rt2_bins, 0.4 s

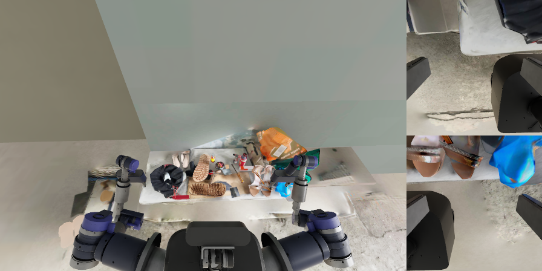R 413 -484 211, 0 -1 -100, -1 -100 1, 90. L 412 462 214, 1 -2 -100, -1 -100 2, 90. Camera -108 40 1339, 65 -1 -76, -1 -100 1

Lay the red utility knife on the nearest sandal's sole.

0 128 128 128 128 128 128 1 127 104 123 130 128 149 109
